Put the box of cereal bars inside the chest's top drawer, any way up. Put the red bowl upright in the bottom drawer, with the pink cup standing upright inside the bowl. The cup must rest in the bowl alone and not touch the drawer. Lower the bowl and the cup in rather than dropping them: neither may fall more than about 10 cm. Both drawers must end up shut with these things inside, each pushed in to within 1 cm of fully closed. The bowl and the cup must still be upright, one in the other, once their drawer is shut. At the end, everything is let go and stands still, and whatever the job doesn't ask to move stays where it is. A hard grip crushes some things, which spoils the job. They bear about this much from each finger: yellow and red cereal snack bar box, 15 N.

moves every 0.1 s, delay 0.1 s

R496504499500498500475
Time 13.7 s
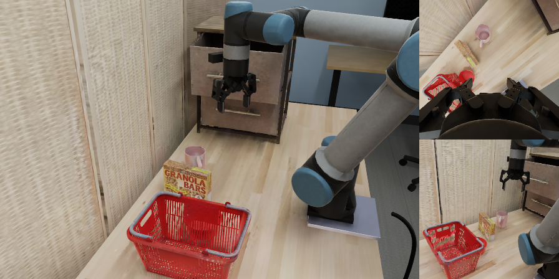C528 R519613508499600498586502552085

R492508499500496500475
R480519497500491500475
R472528496500488500489
R460540493501483499500
R455546493501480499500
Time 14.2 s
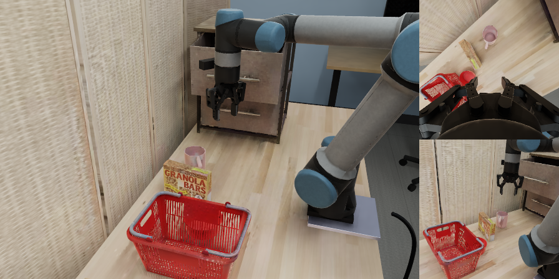C528 R511620507499600498579502561060

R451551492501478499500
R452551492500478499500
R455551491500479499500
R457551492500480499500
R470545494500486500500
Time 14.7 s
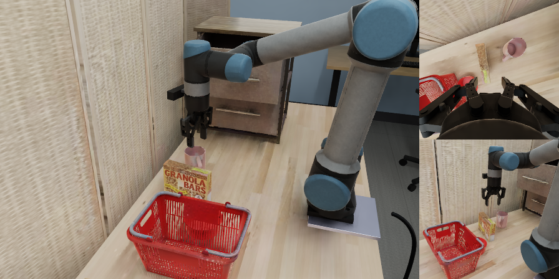C528 R489641505500600500555500583060

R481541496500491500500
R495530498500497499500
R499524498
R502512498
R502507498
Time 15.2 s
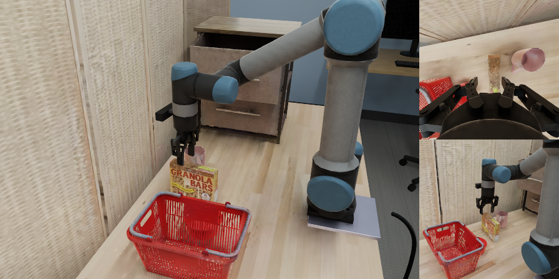C528 R482654504500600500546500589060

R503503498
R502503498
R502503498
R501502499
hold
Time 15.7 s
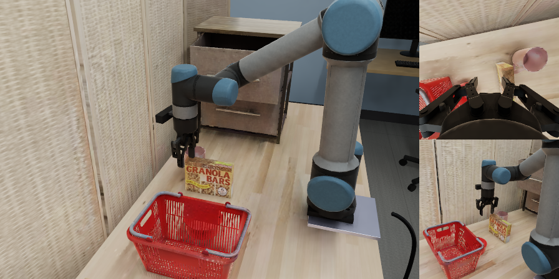C528 R482656504500600500546500589060

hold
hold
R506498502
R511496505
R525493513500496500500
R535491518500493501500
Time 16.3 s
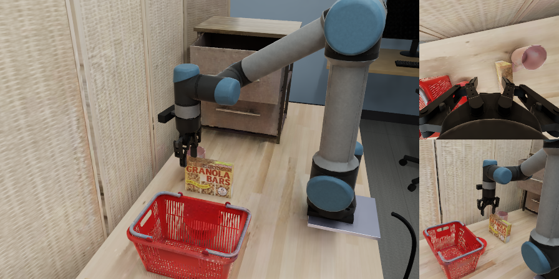C528 R485656505501600500546500589060

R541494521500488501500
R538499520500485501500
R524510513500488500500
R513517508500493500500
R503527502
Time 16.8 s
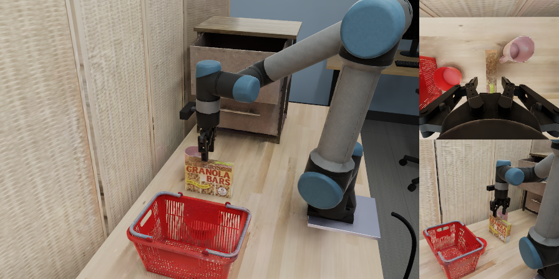C528 R499656512500600500529500596060

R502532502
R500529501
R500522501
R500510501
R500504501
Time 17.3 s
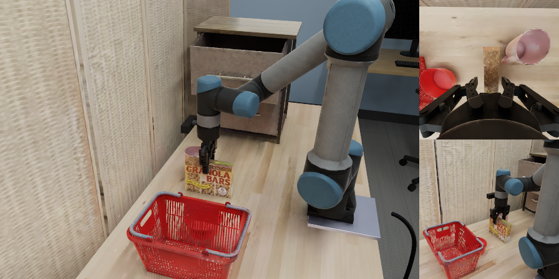C528 R500668512500600500528500596060

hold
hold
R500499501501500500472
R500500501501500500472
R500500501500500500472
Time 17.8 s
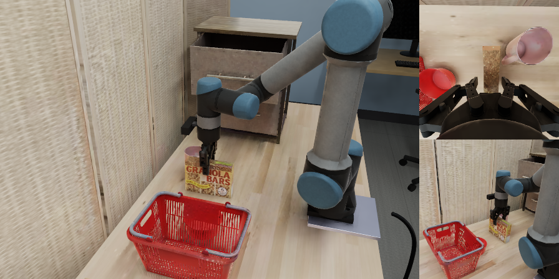C528 R500668512500600500528500596053

R499500500500500501486
hold
hold
R501492500
R500485500
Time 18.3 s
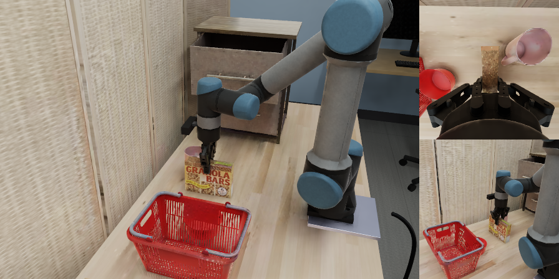C528 R500668512500600500528500596032

R500468500
R499457500
R499459501
R498470501
R499486501
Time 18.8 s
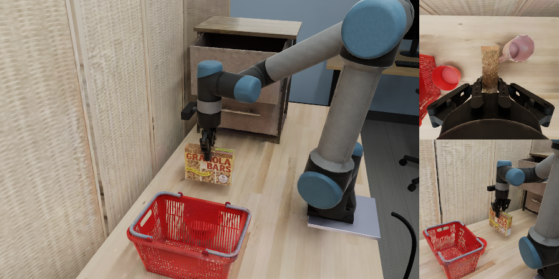C528 R500655512500600500528500596032

R499493500
hold
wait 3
R499493500
R499487500
R500469501
